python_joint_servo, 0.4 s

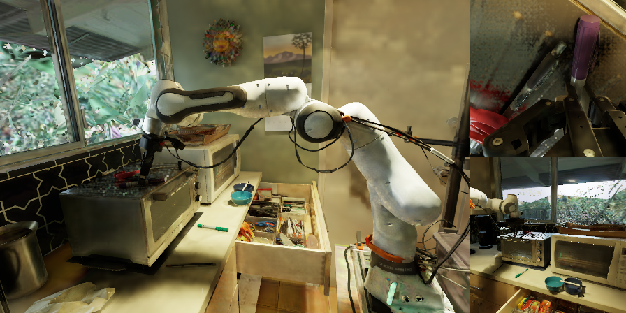R joints 13 33 -5 -63 14 115 -34, 783 177 269, 28 23 -93, -63 77 0, 12. Camera 203 765 517, 36 -90 -23, -93 -36 -4
arm.servo_j([0.229, 0.568, -0.082, -1.100, 0.243, 2.003, -0.597])
arm.gripper.move(0.012)

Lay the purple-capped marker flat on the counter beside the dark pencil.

arm.servo_j([0.229, 0.526, -0.087, -1.090, 0.245, 1.939, -0.588])
arm.gripper.move(0.000)
